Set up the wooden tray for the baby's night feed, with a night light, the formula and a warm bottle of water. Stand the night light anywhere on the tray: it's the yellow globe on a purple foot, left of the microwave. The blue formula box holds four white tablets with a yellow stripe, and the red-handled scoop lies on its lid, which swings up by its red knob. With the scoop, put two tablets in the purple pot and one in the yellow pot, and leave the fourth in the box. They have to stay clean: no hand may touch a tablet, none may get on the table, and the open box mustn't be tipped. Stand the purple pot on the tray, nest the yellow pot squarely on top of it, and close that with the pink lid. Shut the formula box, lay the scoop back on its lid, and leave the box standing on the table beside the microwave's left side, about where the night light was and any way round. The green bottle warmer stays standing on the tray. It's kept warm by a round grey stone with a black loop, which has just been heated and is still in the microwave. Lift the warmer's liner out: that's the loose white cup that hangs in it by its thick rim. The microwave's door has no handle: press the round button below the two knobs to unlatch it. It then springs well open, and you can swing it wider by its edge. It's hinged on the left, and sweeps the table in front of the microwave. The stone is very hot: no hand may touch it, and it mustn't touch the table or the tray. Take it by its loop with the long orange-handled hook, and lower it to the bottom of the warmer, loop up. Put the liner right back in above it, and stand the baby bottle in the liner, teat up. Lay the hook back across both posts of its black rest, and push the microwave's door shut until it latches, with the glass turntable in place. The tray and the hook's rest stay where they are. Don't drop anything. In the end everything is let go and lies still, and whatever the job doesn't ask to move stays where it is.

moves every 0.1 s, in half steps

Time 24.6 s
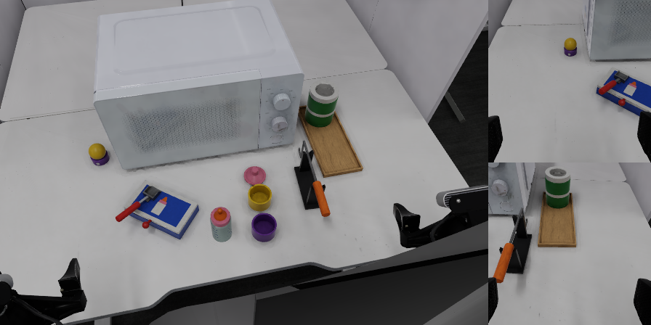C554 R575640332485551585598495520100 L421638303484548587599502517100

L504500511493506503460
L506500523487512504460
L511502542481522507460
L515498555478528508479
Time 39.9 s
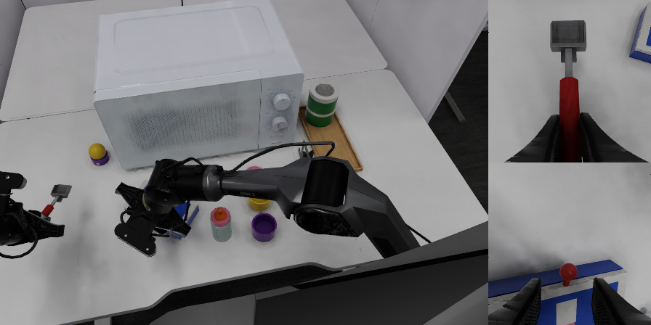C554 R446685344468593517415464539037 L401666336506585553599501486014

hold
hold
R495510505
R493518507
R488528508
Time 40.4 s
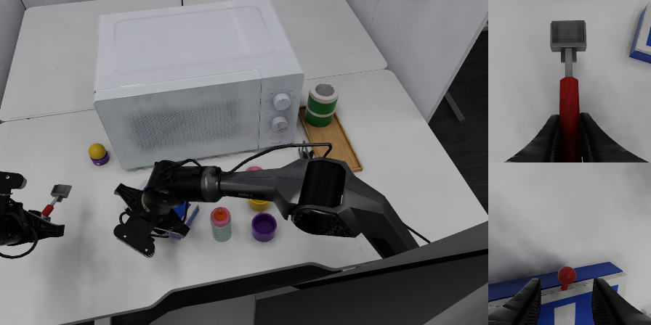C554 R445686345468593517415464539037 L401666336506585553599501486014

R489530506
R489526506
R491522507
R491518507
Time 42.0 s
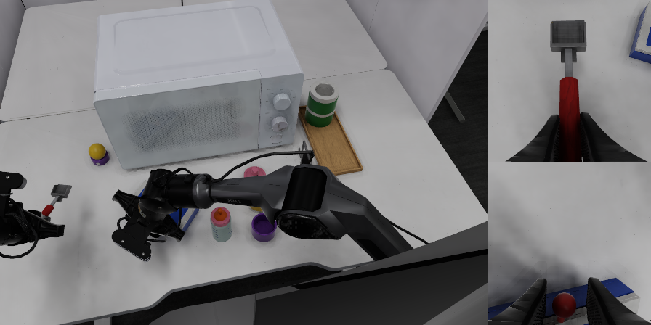C554 R442694346467593517415463538028 L401666336506585553599501486014

R502500500500500498495
R504502501498500498495
R506502501498500498495
R506502501498500498495
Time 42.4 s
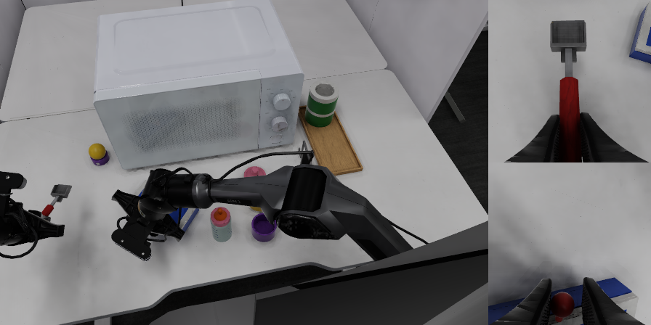C554 R441694346467593517415463538023 L401666336506585553599501486014

R504502499498500498495
R502502500498502500495
R502500500498502500495
R502500500500502500495
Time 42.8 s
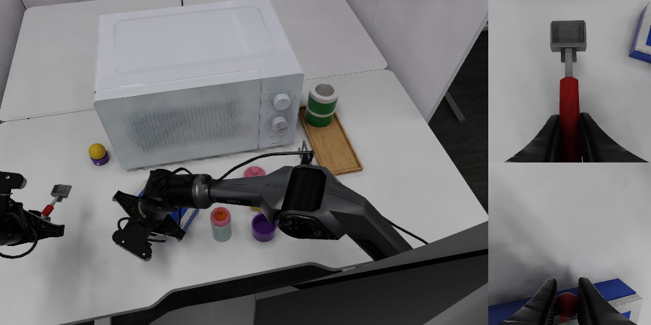C554 R442695346468593517414464537016 L401666336506585553599501486014

R500498500500500500495
R500498500500500500495
R502498502500502500495
R502498502500502502509
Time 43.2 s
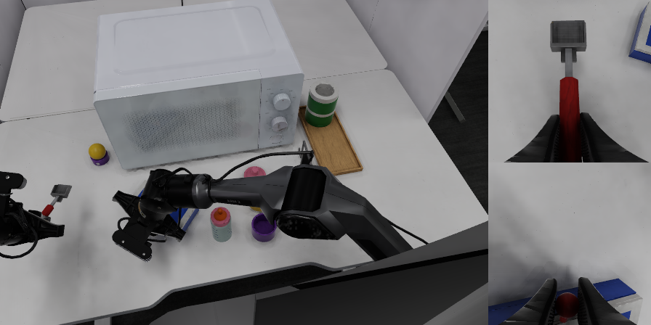C554 R442695346468593517414464537016 L401666336506585553599501486014

hold
hold
hold
R504484503
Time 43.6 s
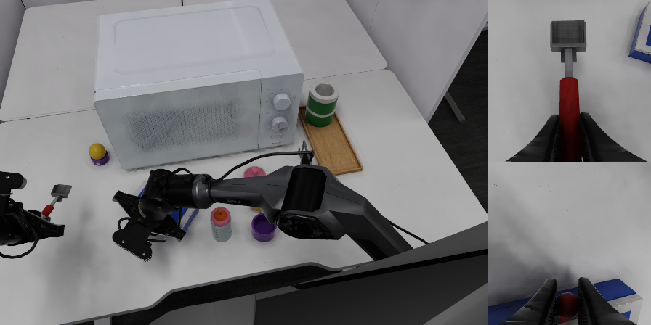C554 R442694346468593517414464537016 L401666336506585553599501486014

R505468505
R512448514
R517428521
R521420530
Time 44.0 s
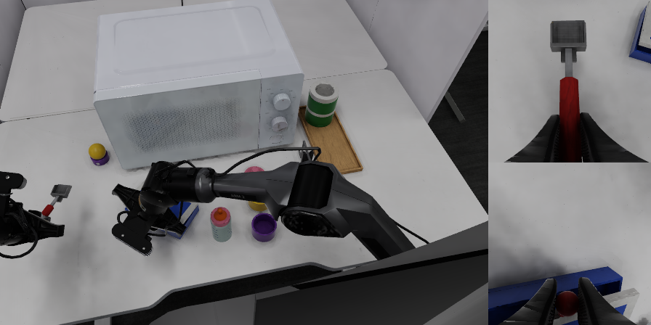C554 R443690347467593517415463538016 L401666336506585553599501486014

R526420539
R529428546
R532434552
R530446550
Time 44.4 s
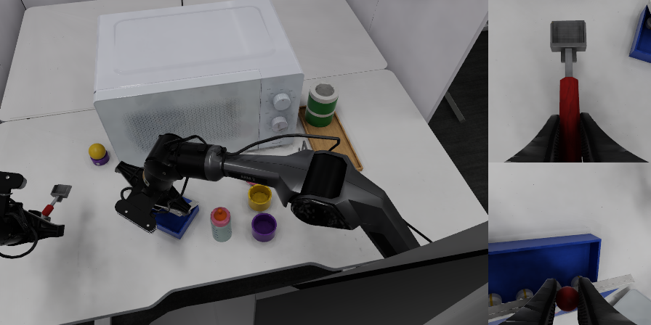C554 R446678354467593517415463538016 L401666336506585553599501486014

R529454546
R519470530
R511482516
R507488505498500498528
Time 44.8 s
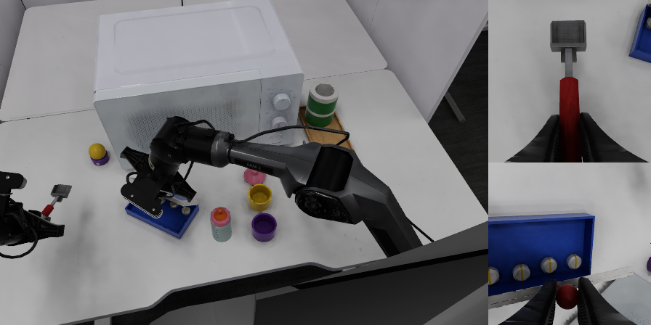C554 R448674359467593517415463538022 L401666336506585553599501486014

R506490503498500498528
R506492501498500498515
R507498497
R507498497
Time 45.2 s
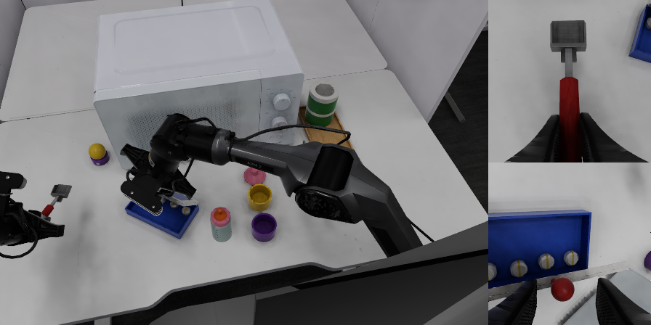C554 R448673360467593517416463538043 L401666336506585553599501486014

R505498495
R505498495
R499500484
R492502474
R482512464
R473522455
R484528477
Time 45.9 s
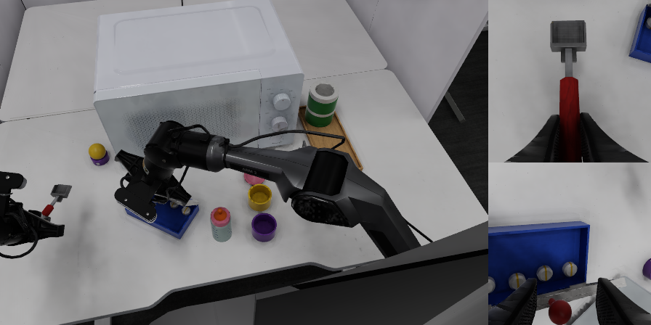C554 R446675356467593517415463538043 L401666336506585553599501486014

R495530505
R511518532
R520508548
R527502557
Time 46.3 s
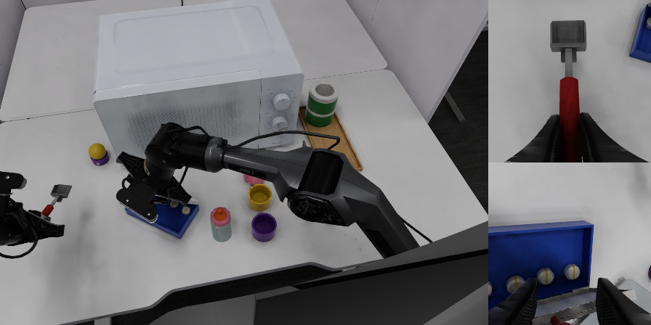C554 R446678358467593517415463538043 L401666336506585553599501486014

R532504562
R534506561
R530506548
R516504523
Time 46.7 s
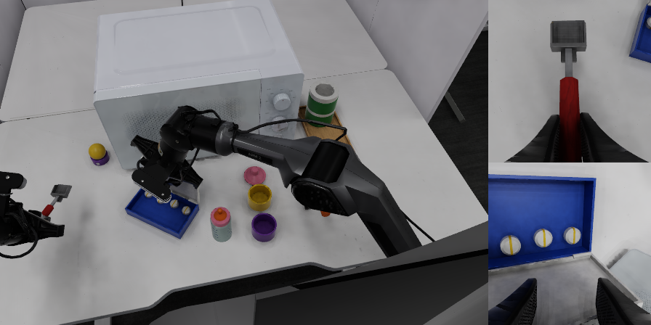C554 R451678370468593518416463539043 L401666336506585553599501486014

R507504505
R509486493
R516470491498498500500
R531432487500498502500
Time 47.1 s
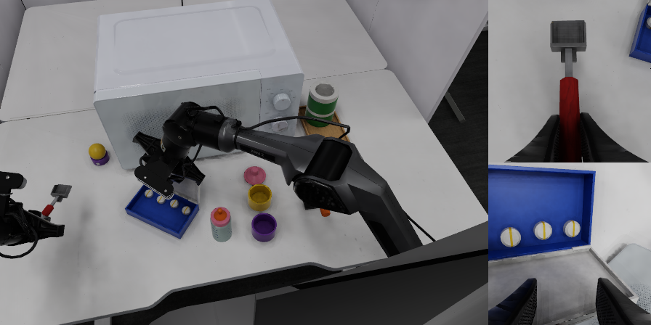C554 R452675370467592519416462538043 L401666336506585553599501486014

R545402484499498504500
R544410483
R539430486498500500500
R526468488
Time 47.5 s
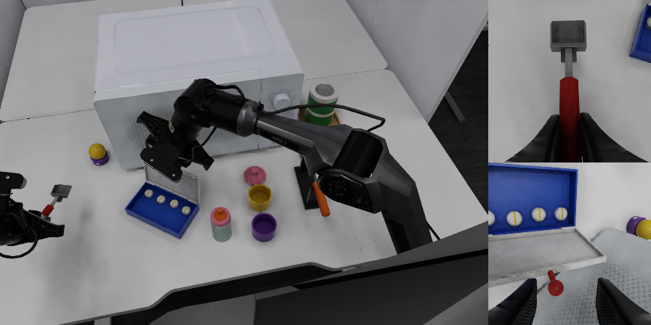C554 R457660370463591521417458536043 L401666336506585553599501486014

R516494489495500495500
R512506490495500495500
R510508490495498495500
R510508490
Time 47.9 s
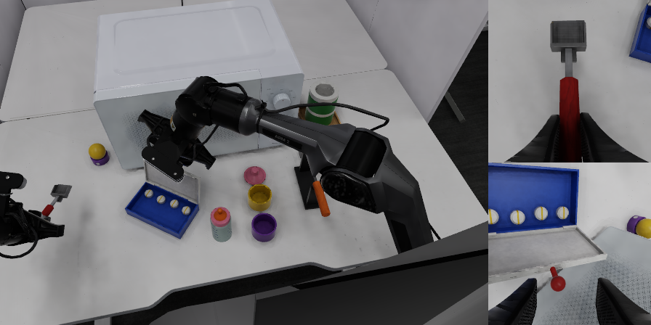C554 R458659369464591520417458537043 L401666336506585553599501486014

R508506491
R508504491
R508504491
R508504491
R508504491
R506504489
R506504489
R506504489
R508504491
R508504491
R506504491
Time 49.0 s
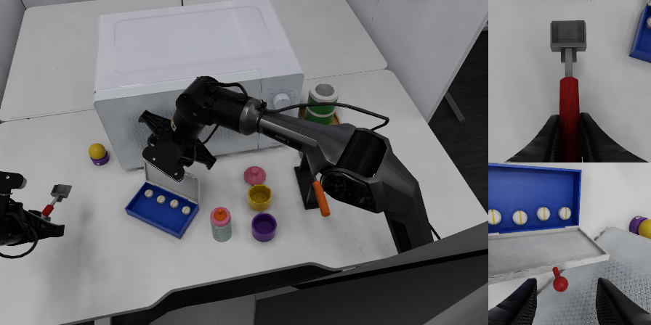C554 R458659369464591519416459537043 L401666336506585553599501486014

R505502493
R505502493
R505502493
R505502493
R505502493
R505502493
R505502493
R503502494
R503500494
R510500490496508501529
R515502484493514505529
R520502479488524510515
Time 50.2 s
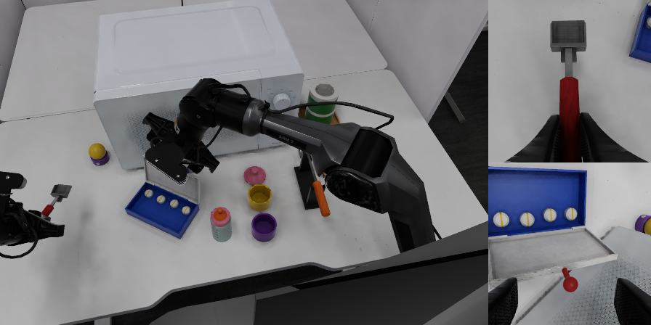C554 R460660368465592519417460540070 L401666336506585553599501486014

R522500477485532514500
R525500474483538515500
R527500470483542517500
R526500466483542517500
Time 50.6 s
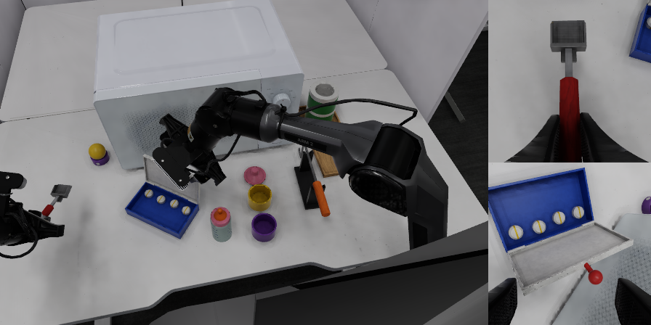C554 R465661365462591519430459558071 L401666336506585553599501486014

R526500466483542517500
R526500466483542517500
R528502468483542517500
R526502468483542517500
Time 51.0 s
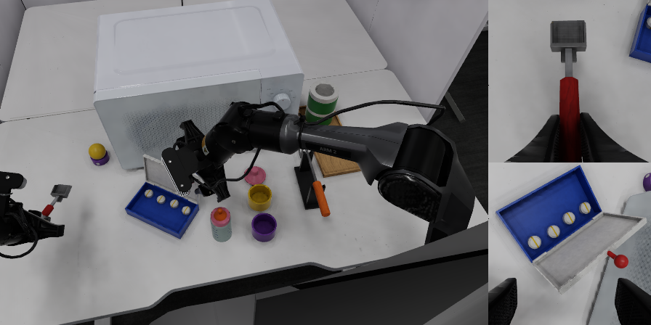C554 R471661359459589520453460579071 L401666336506585553599501486014

R526500468483542517500
R526500468485542518500
R528500468485542518500
R528500468485542518500
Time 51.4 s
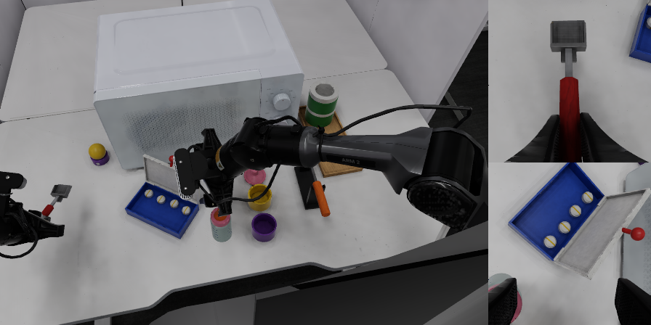C554 R476662354457587523478465591071 L401666336506585553599501486014

R528502468482542519500
R528502468482542519500
R528502468483542517500
R528502468483542517500
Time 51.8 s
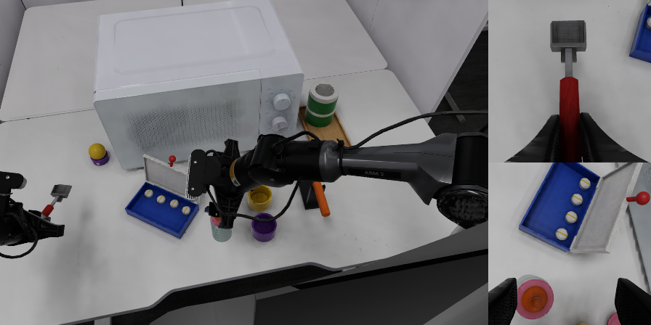C554 R482662349455585526505473596071 L401666336506585553599501486014

R527500470485542518500
R527502470485542518500
R527502470483540517500
R529502471483540517500
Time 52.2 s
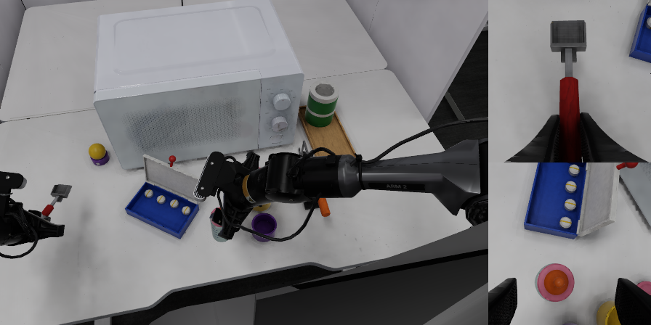C554 R487663345454584530530483594071 L401666336506585553599501486014

R530502469483540517500
R530502469483542517500
R529504471485542518500
R522516479485538514500
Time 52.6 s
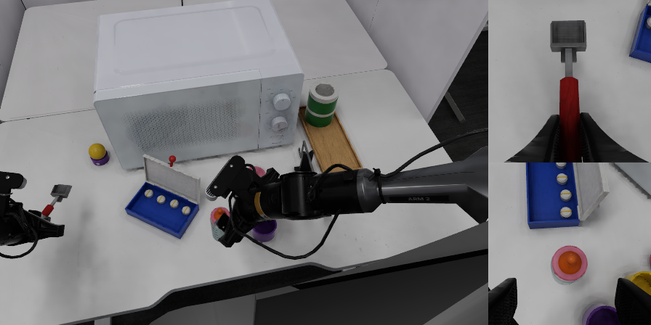C554 R491663340453581534553496585071 L401666336506585553599501486014

R514526490488532510500
R509528495491524507500
R500526500495514503500
R494524501
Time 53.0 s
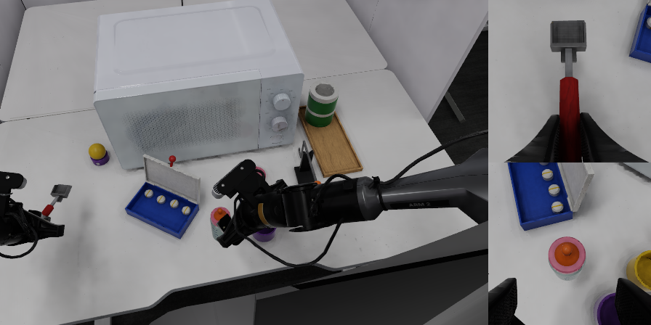C554 R493666340454581536565503576071 L401666336506585553599501486014

R491522503
R491522503
R493522505
R495520505
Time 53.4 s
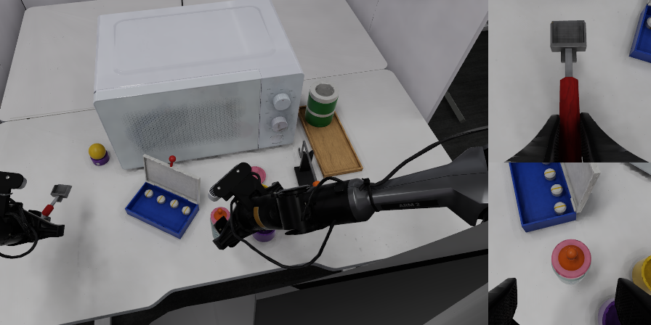C554 R491668340453581536564503577071 L401666336506585553599501486014

R499516504
R502512502
R502510502
R502510500
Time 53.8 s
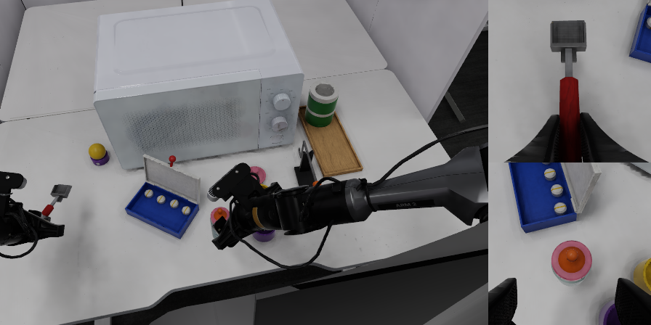C554 R490669340453581536564503577071 L401666336506585553599501486014

R504510501
R502508500
R502510500
R502508500
R502508500
R502508500
R502508500
R502508500
R502508500
R502508500
R502508500
R502506500
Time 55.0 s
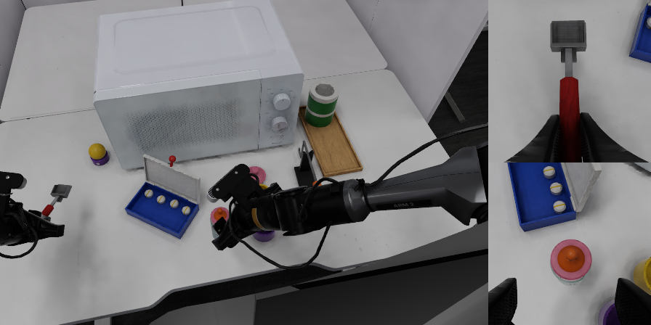C554 R490669340454581536564502577071 L401666336506585553599501486014

R502504500
hold
hold
R497516508
R491532515
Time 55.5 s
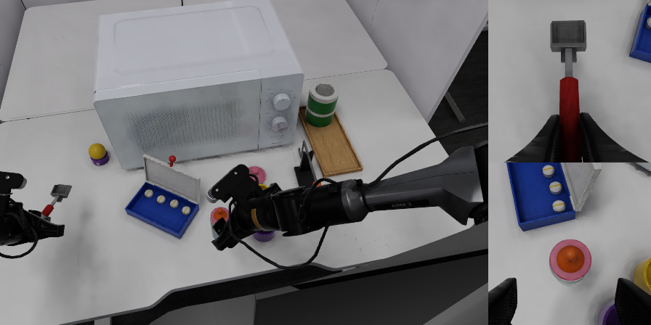C554 R490670341454581536564502577071 L401666336506585553599501486014

R484542520
R482542519
R481536517
R483528515
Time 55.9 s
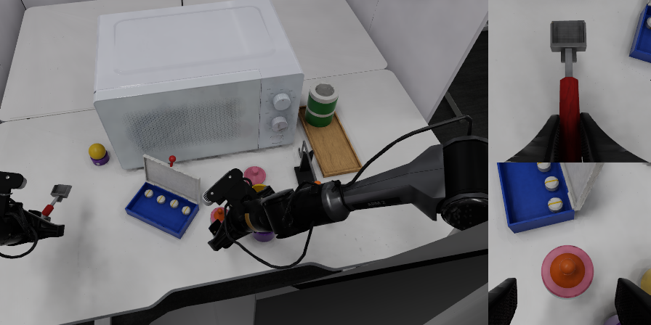C554 R488678344455581536564501577071 L401666336506585553599501486014

R488518512
R488512512
R486508512
R486508512
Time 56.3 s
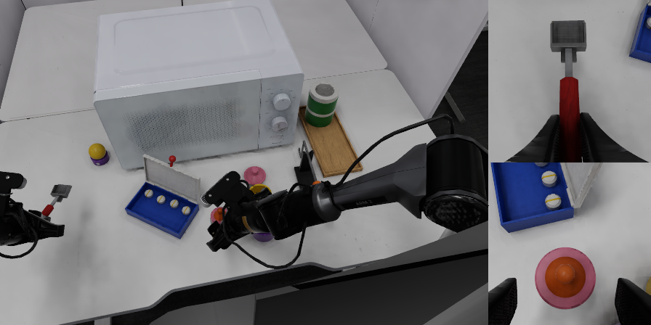C554 R487682345455582536563501577071 L401666336506585553599501486014

R484506511
R484504511
R484502511
R486496510
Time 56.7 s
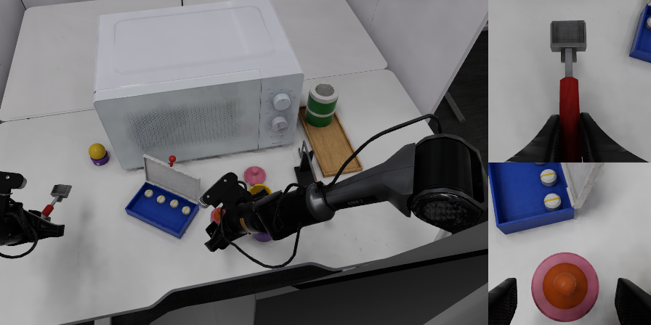C554 R486684346455582536563501577071 L401666336506585553599501486014

R489494506
R491492507502500502494
R491492505502500502494
R491490505502500502488
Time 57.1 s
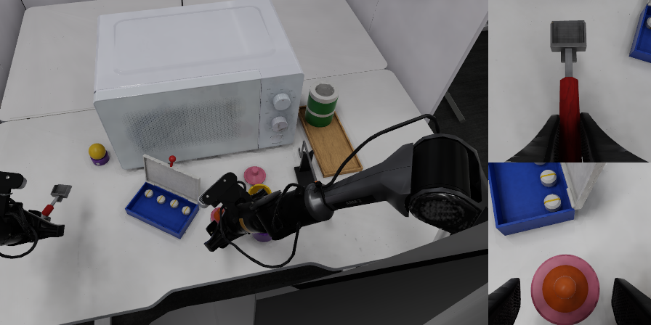C554 R486684346455582536563501577066 L401666336506585553599501486014

R491490505502500502488
R491490505502500502488
R493490505502500502488
R493492505502502502488
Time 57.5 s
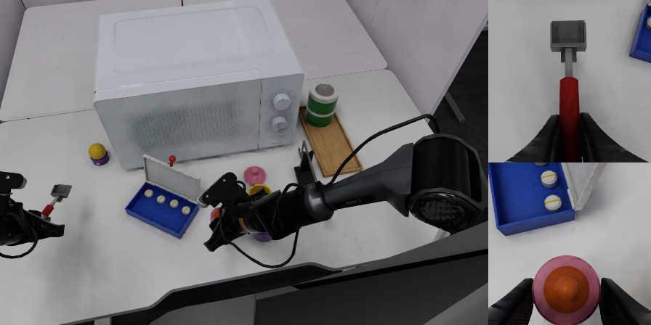C554 R485684346455582536563501578047 L401666336506585553599501486014

R493492505502502502488
R493492505502502502488
R493492505502500502494
R493492505502500502494
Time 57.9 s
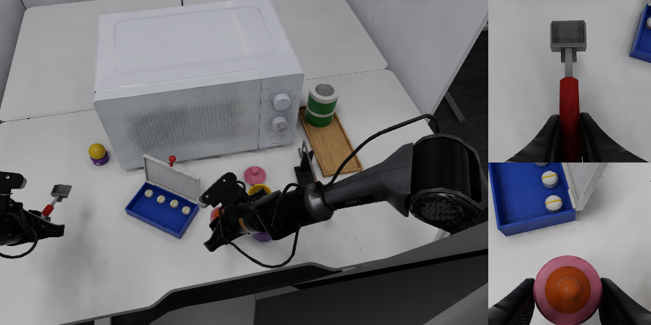C554 R485684346455582536563501578046 L401666336506585553599501486014

R493492505502502502494
R493492505502502502504
R495492505
R495492505
